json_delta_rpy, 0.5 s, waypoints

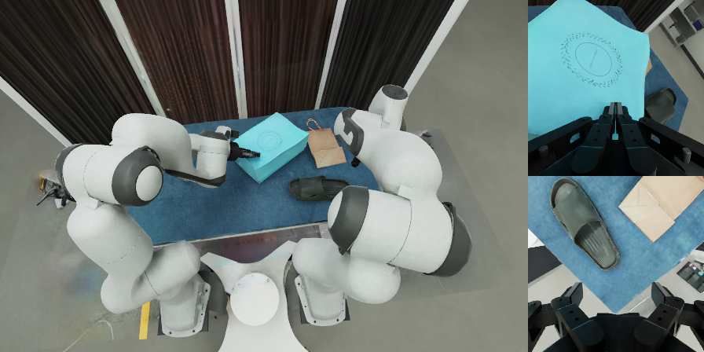R 393 -426 240, 0 0 -100, 80 -60 0, 85. L 481 -42 155, 22 -76 -62, -56 -61 56, 2. Camera -137 -40 1133, 47 -3 -88, -7 -100 -1

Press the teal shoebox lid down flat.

{"right": {"position": {"x": 0.1, "y": 0.0, "z": 0.1}}, "left": {"position": {"x": -1.2, "y": -2.5, "z": -21.2}, "rotation": {"roll": -0.1, "pitch": -0.2, "yaw": 0.3}, "grip": 0.00}}
